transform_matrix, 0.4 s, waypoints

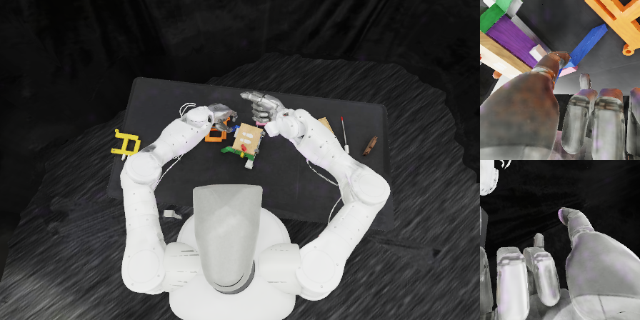R 578 -27 327, 14 97 21, -54 -11 83, 41, tips -48 -71 200, -46 -122 201, -24 -78 98, -3 -82 92, 18 -87 80. L 578 26 81, -6 -33 -94, 97 -24 2, 31, tips -46 73 197, -45 112 197, -25 75 101, -5 78 96, 15 80 86. Camera 42 -27 1288, 30 1 -96, 2 -100 -1
right matrix: -0.830 -0.540 0.138 0.578 0.230 -0.106 0.967 -0.027 -0.508 0.835 0.213 0.327; gripper: 0.041; thumb: -0.048 -0.071 0.200; index: -0.046 -0.122 0.201; middle: -0.024 -0.078 0.098; ring: -0.003 -0.082 0.092; little: 0.018 -0.087 0.080
left matrix: 0.229 0.971 -0.064 0.578 0.913 -0.237 -0.331 0.026 -0.337 0.017 -0.941 0.081; gripper: 0.031; thumb: -0.046 0.073 0.197; index: -0.045 0.112 0.197; middle: -0.025 0.075 0.101; ring: -0.005 0.078 0.096; little: 0.015 0.080 0.086

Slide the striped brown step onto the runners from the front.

right matrix: -0.806 -0.378 0.456 0.624 0.565 -0.258 0.784 -0.115 -0.179 0.889 0.421 0.323; gripper: 0.040
left matrix: 0.228 0.971 -0.065 0.578 0.913 -0.237 -0.331 0.026 -0.337 0.017 -0.941 0.081; gripper: 0.034; thumb: -0.045 0.073 0.197; index: -0.045 0.111 0.197; little: 0.015 0.081 0.086
